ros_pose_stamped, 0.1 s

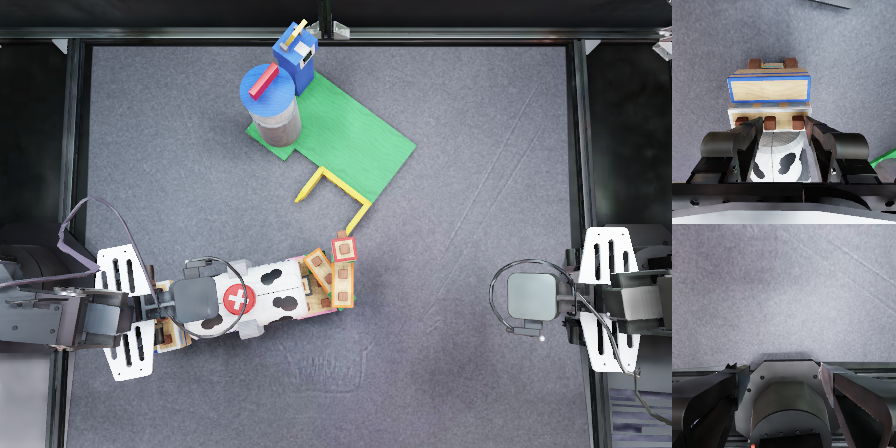R -9 -303 192, 1 0 -100, 100 -1 1, 52. L -25 238 142, 0 -2 -100, 98 19 0, 45. Camera 2 -9 844, 12 0 -99, 0 -100 0
right_pose: {position: {x: -0.0093, y: -0.3032, z: 0.1925}, orientation: {x: 0.710, y: 0.704, z: 0.001, w: 0.003}}
right_gripper: {position: 0.0523}
left_pose: {position: {x: -0.0250, y: 0.2376, z: 0.1418}, orientation: {x: 0.635, y: 0.773, z: -0.008, w: 0.007}}
left_gripper: {position: 0.0449}

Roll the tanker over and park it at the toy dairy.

right_pose: {position: {x: -0.0092, y: -0.3033, z: 0.1924}, orientation: {x: 0.710, y: 0.704, z: 0.000, w: 0.004}}
right_gripper: {position: 0.0540}
left_pose: {position: {x: -0.0462, y: 0.2399, z: 0.1370}, orientation: {x: 0.572, y: 0.820, z: -0.004, w: -0.001}}
left_gripper: {position: 0.0000}
